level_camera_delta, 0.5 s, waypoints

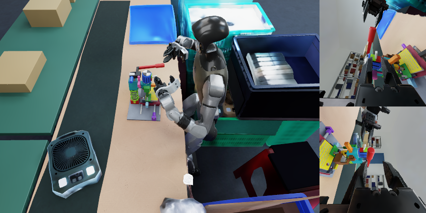R 27 701 856, -56 -1 -83, 0 -100 1, 34. L -8 732 736, -27 13 95, 37 93 -2, 17. Camera 948, 0 79 61, 100 0 0

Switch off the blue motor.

R500500500500500500499 L493503529501500502501
